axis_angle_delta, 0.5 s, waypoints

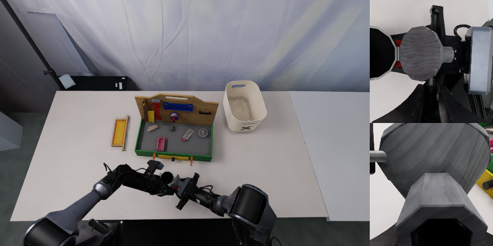R 185 17 62, 45 75 -48, 85 -52 -1, 40. L 145 41 147, -12 -72 -69, -37 -61 70, 18. Camera -7 -1 988, 48 -3 -88, -2 -100 2

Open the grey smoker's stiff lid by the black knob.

right position: 0.0 0.0 0.0; rotation: 0.40 0.50 -0.77 0.1; gripper: 0.0
left position: 0.0 0.0 0.0; rotation: -0.98 0.20 0.00 0.4; gripper: 3.4
